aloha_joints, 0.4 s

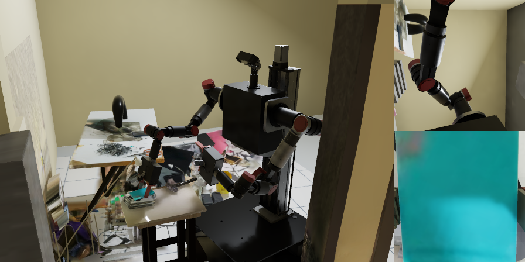R joints 156 -115 -80 -37 -24 84 14, 629 -102 48, 34 0 -94, 0 -100 -1, 70. L joints -109 -108 77 -102 -88 99 -29, 451 106 298, 1 -97 26, 0 26 97, 70. Torso joints 354. Base. Head -12 53. Camera 1206 1291 904, -50 -79 -34, -84 54 0
[-1.894, -1.877, 1.338, -1.782, -1.542, 1.721, -0.510, 1.00, 2.731, -1.999, -1.394, -0.639, -0.419, 1.462, 0.244, 1.00, 0.354, 0.000, 0.000, 0.000, -0.201, 0.918]

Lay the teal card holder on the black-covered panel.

[-1.894, -1.877, 1.338, -1.782, -1.542, 1.721, -0.510, 1.00, 2.756, -2.000, -1.392, -0.669, -0.419, 1.528, 0.239, 1.00, 0.354, 0.000, 0.000, 0.000, -0.199, 0.917]
